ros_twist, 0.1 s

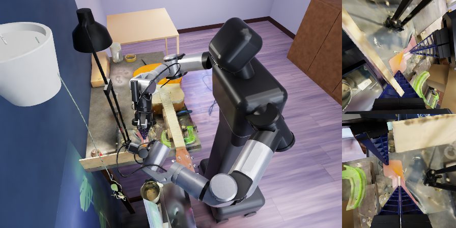R 436 -67 17, 9 49 -87, 98 -18 0, 4. L 416 12 14, 6 -67 -74, -46 -68 57, 0. Camera 438 573 874, -15 -67 -73, -98 22 0

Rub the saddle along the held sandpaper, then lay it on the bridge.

right_twist: {linear: {x: -0.008, y: 0.038, z: 0.000}, angular: {x: 0.00, y: 0.00, z: 0.00}}
right_gripper: {position: 0.000}
left_twist: {linear: {x: 0.000, y: 0.000, z: 0.006}, angular: {x: 0.00, y: 0.00, z: 0.00}}
left_gripper: {position: 0.000}
